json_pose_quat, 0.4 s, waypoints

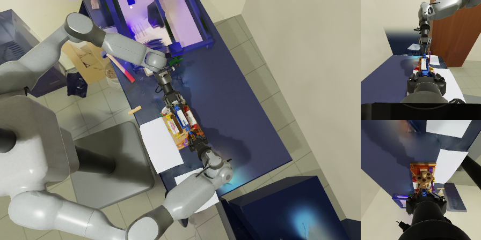R 591 -114 197, -6 70 -71, -99 -12 -3, 17. L 576 4 174, 10 -87 -48, -99 -12 1, 40. Camera 461 -308 1344, 9 23 -97, 93 -36 0
{"right": {"position": [0.591, -0.114, 0.197], "rotation": [0.263, -0.696, 0.608, 0.276], "gripper": 0.017}, "left": {"position": [0.576, 0.004, 0.174], "rotation": [0.341, 0.647, -0.569, 0.377], "gripper": 0.040}}

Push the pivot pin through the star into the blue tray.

{"right": {"position": [0.589, -0.114, 0.197], "rotation": [0.267, -0.694, 0.610, 0.273], "gripper": 0.000}, "left": {"rotation": [0.341, 0.647, -0.569, 0.376], "gripper": 0.000}}
